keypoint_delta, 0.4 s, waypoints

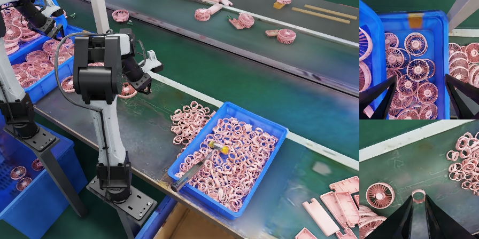R -124 685 751, 29 93 21, 62 -2 -79, 25. L -519 625 1011, 22 92 34, 86 -1 -51, 97. Camera 775, 0 75 66, 100 0 0

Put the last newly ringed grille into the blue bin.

R484497531465505489469505528 L500500500504500498496500502
